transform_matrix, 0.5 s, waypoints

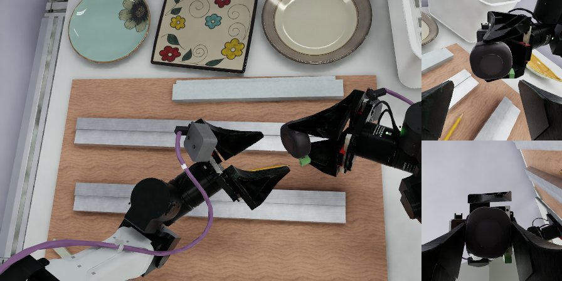R 354 -32 169, 37 91 -18, -45 1 -89, 55. L 327 19 171, 59 -81 8, -76 -52 39, 83. Camera 148 -3 841, 28 16 -95, 5 -99 -15
right matrix: 0.811 -0.454 0.370 0.354 -0.412 0.007 0.911 -0.032 -0.416 -0.891 -0.181 0.169; gripper: 0.055
left matrix: 0.273 -0.761 0.588 0.327 0.286 -0.519 -0.805 0.019 0.919 0.388 0.075 0.171; gripper: 0.083

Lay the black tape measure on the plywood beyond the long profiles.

right matrix: 0.813 -0.448 0.371 0.354 -0.411 0.009 0.912 -0.032 -0.412 -0.894 -0.177 0.170; gripper: 0.037
left matrix: 0.274 -0.754 0.597 0.330 0.286 -0.529 -0.799 0.012 0.918 0.390 0.070 0.176; gripper: 0.082
